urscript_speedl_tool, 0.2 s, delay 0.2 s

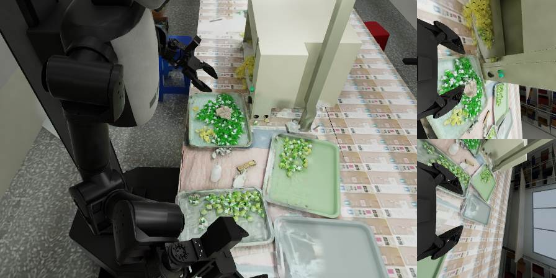R 118 679 243, 76 58 28, 34 1 -94, 92. L 35 810 1033, 79 58 -23, -27 -1 -96, 92. Camera 913, 0 75 66, 100 0 0

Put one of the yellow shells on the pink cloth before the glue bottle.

speedl(in_tool([0.000, 0.000, 0.000, 0.00, 0.00, 0.00]), a=5) # right
rq_move(0) # right
speedl(in_tool([-0.082, 0.068, -0.034, -0.03, -0.63, -0.06]), a=5) # left
rq_move(71) # left
